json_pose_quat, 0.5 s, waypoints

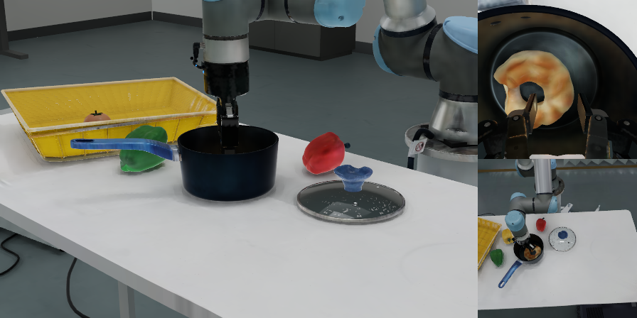R 549 167 48, 0 0 -100, -17 -99 0, 48. Camera 835 1411 479, -23 -92 -32, -97 24 -1
{"arm": {"position": [0.549, 0.167, 0.048], "rotation": [0.002, -0.996, 0.085, 0.002], "gripper": 0.048}}

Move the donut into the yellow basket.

{"arm": {"position": [0.549, 0.167, 0.019], "gripper": 0.047}}
